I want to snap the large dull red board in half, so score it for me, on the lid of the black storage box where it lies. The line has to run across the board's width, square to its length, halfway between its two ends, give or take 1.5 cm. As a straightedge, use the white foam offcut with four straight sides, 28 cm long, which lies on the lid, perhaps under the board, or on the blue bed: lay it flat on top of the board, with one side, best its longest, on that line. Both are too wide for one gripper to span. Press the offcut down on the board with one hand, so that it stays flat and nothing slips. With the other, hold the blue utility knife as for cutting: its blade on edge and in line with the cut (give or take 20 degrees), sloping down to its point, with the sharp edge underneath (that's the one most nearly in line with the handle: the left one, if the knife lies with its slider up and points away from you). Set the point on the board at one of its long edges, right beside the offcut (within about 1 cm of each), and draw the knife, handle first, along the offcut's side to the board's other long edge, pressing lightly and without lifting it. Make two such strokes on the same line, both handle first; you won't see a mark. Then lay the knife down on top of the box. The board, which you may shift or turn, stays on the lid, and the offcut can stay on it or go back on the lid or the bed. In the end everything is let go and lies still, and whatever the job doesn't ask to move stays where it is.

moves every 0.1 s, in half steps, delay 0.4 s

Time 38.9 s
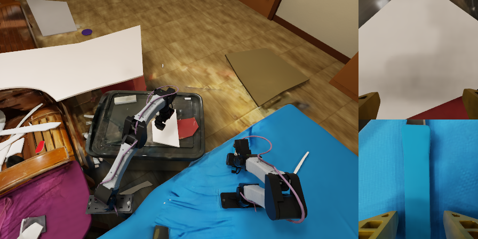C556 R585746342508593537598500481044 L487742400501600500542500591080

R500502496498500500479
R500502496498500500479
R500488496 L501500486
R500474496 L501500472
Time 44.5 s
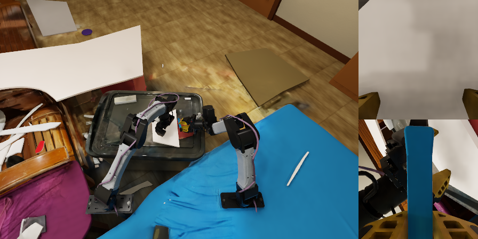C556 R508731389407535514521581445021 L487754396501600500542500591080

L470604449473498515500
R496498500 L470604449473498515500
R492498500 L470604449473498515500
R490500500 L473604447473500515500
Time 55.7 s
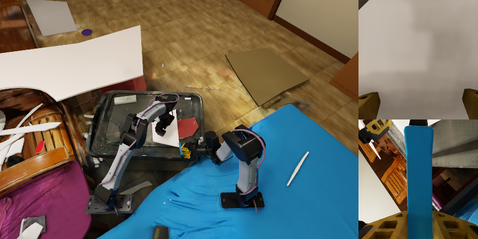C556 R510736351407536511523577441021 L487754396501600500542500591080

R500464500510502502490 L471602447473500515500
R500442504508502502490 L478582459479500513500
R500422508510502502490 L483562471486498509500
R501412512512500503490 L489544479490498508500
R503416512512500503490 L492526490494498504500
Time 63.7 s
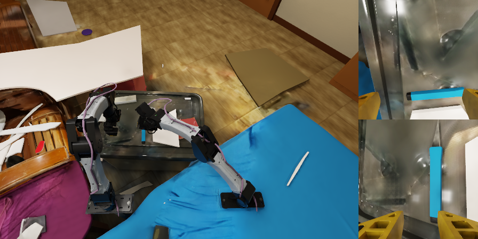C556 R457729386459584536591541510033 L421725380500600501497499600080

R502524496
R502524498
R500516500
R498504502
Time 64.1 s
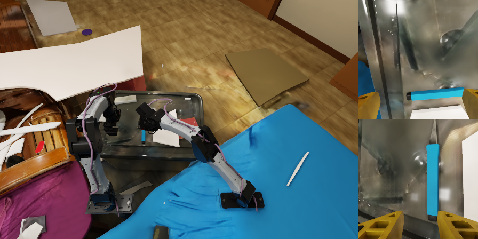C556 R458729385460585535592539509033 L421725380500600501497499600080

R496492502
R496490502
R496490502
R496490502
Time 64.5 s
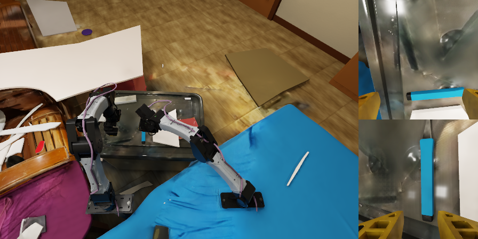C556 R459734385463587533593537508033 L421725380500600501497499600080

R496490502
R496490502
R496490502
R496492502
R498492502
R500494502
R500496502
hold
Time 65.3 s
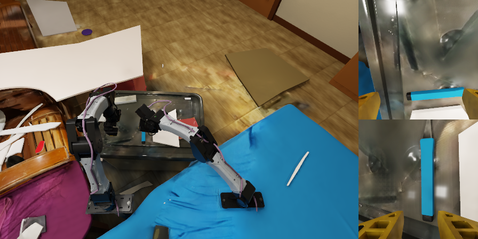C556 R459733385462586533593537509033 L421725380500600501497499600080

hold
hold
hold
hold
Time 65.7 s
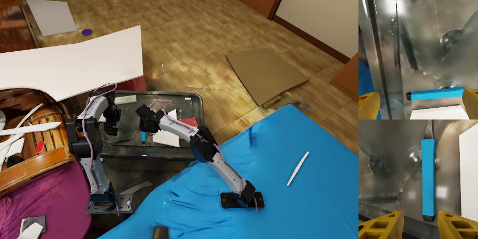C556 R459733385462586533592537509033 L421725380500600501497499600080

hold
hold
hold
hold
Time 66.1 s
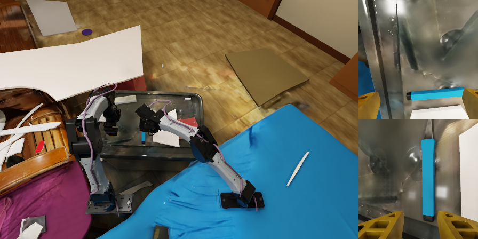C556 R459733385462586533592537509033 L421725380500600501497499600080

hold
hold
hold
hold
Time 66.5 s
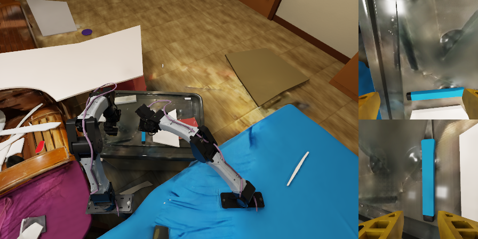C556 R459733385462586533592537509033 L421725380500600501497499600080

done
